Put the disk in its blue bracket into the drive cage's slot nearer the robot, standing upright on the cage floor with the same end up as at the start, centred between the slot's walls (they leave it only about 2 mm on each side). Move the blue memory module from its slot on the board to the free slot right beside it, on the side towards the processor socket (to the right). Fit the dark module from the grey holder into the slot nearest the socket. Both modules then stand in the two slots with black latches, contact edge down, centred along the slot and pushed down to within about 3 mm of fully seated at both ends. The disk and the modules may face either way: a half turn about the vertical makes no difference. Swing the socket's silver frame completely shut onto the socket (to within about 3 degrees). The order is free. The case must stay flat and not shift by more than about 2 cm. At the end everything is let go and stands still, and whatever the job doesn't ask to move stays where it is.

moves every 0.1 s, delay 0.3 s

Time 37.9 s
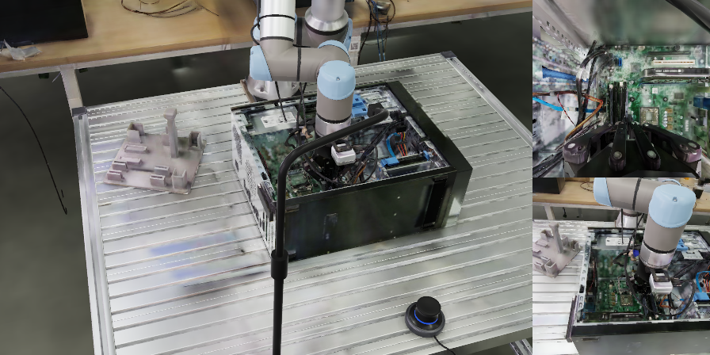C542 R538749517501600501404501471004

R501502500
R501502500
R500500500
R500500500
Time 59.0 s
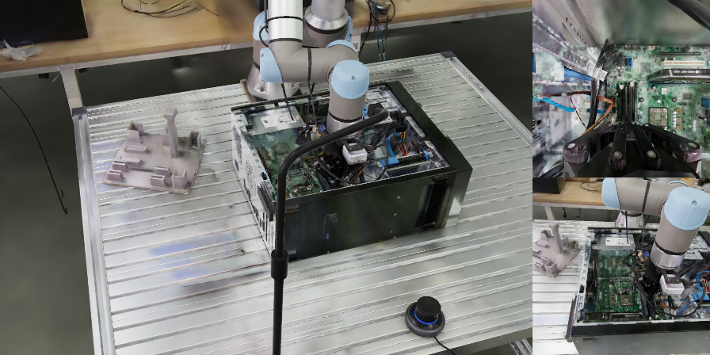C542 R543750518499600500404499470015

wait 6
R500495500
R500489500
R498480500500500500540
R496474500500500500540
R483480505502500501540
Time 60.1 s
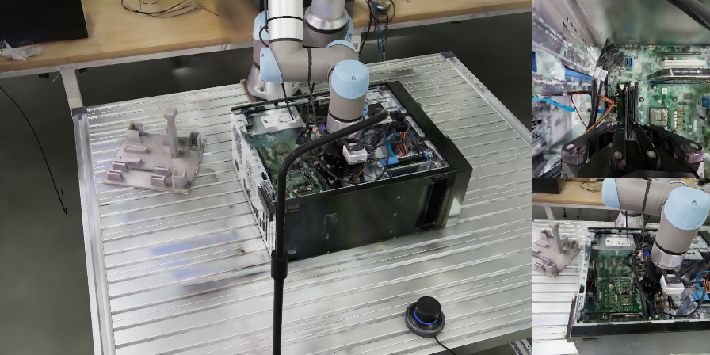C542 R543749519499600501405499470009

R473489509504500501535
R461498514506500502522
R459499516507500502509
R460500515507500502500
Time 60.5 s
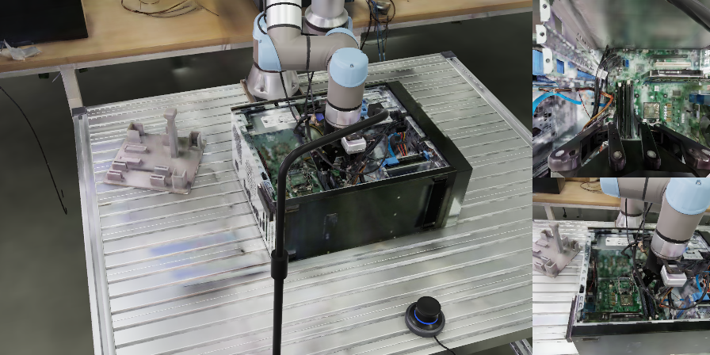C542 R539742520498600503404499470049

R463501514506500502500
R474506510504500501500
R483511508
R493516505
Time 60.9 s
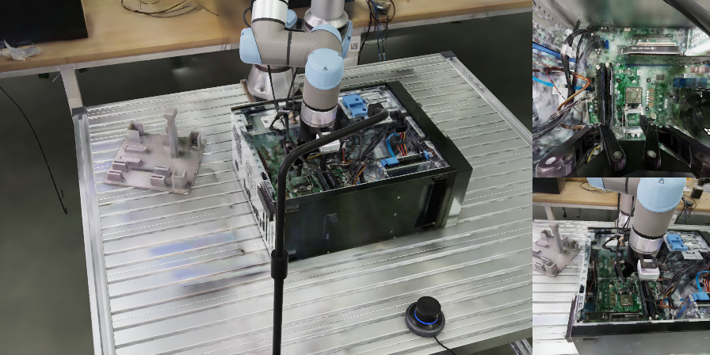C542 R525743525496599512404500470058

R496519504
R498517503
R499513502
R499507501
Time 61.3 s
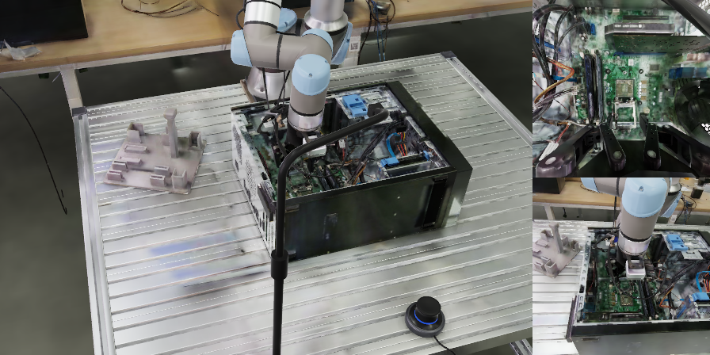C542 R521748528496599513404500471058

R499503500
hold
hold
R500500501501500500460
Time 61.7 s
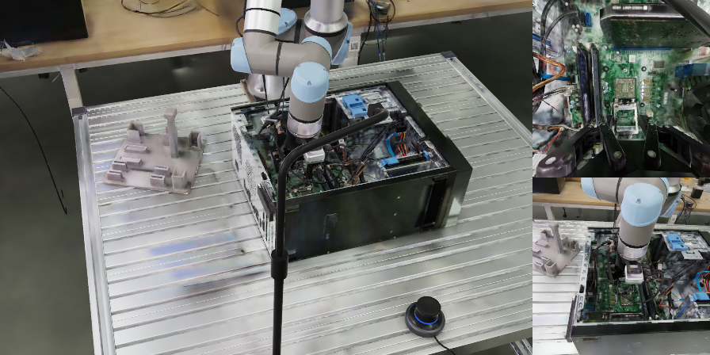C542 R520751528495599513404500471058

R500500501501500500460
R500500501501500500460
R501498500500500501460
R500498501500500501460
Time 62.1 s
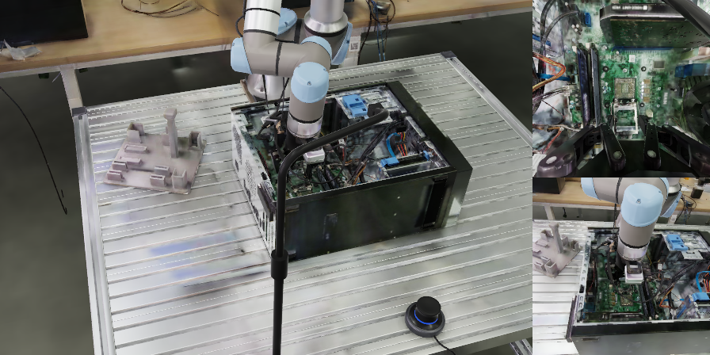C542 R520751528496599514404500471049

R501498500500500500460
hold
hold
hold
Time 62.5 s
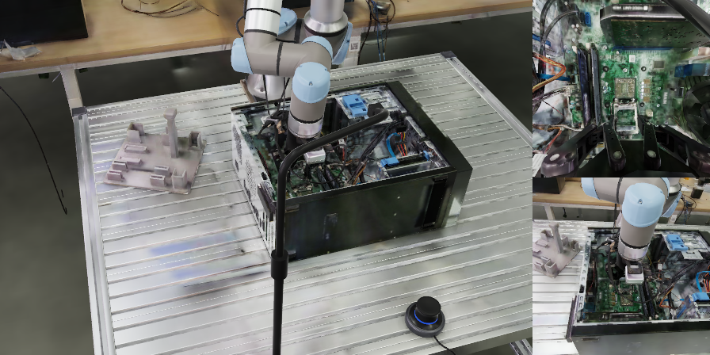C542 R520751528495599514404499471049

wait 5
R501497500505500502490
R501495500510500503490
R501495499514500504490
R501495499514500504490
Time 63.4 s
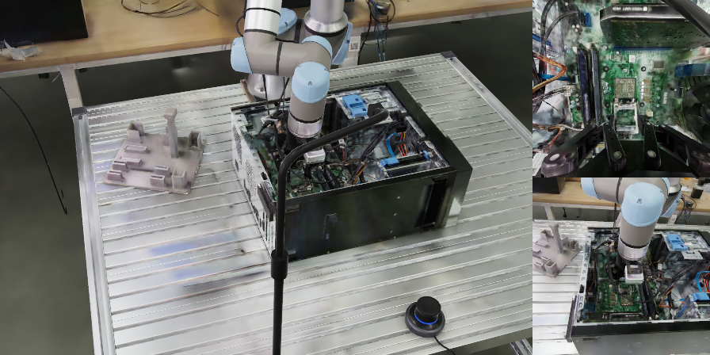C542 R520750528495599515404500471049

R501495499514500504490
R501495499514500505490
R501495498514500504490
R501495498515500505490
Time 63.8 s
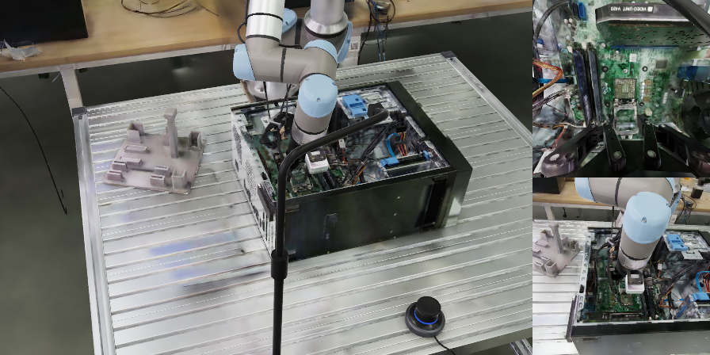C542 R521749528490594532404500471049

R502496498514500504490
R502495497514500504490
R501496498511500503490
R501497498509500503490
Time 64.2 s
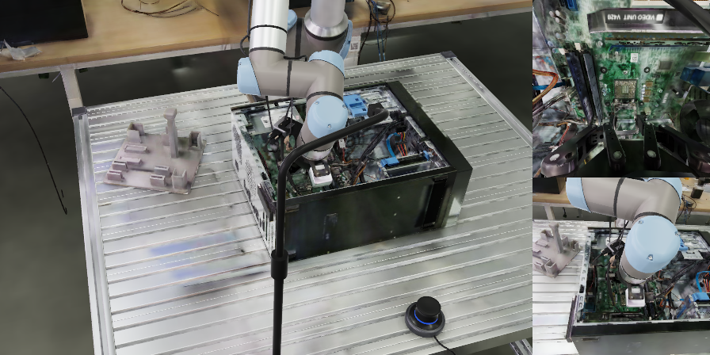C542 R521747527485586548404500471049

R501498498507499503490
R501498498507499502490
R501498499505500501490
hold
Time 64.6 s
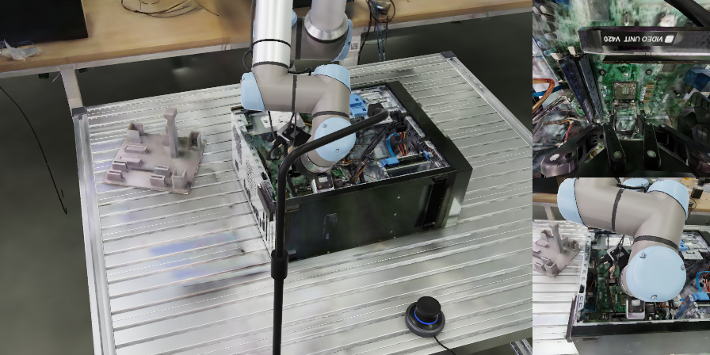C542 R521746526482579558404500471049

hold
hold
hold
R501500500500500500514
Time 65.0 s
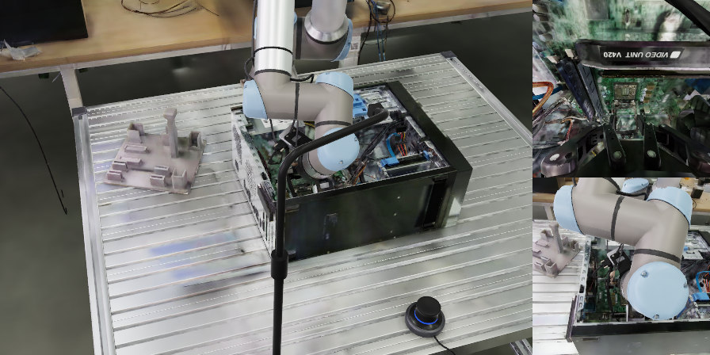C542 R521746526481576562404500471049

R501500500500500500509
R501500500500500500509
hold
hold
